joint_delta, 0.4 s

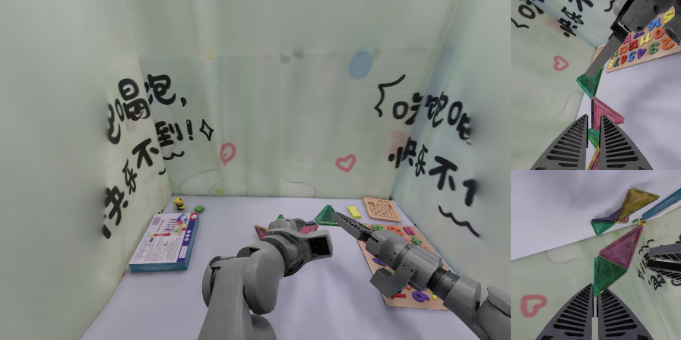R joints -107 -16 25 -129 -136 26 -32, 339 -217 163, 86 50 -10, -43 81 40, 6. L joints 68 19 63 -143 89 60 -62, 291 -106 157, 75 -44 -50, -62 -21 -75, 21. Base. Camera -120 24 584, 87 0 -50, 0 -100 0

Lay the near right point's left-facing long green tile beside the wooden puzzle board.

R500500500500500500500494 L476482476552414478559499 B500500500
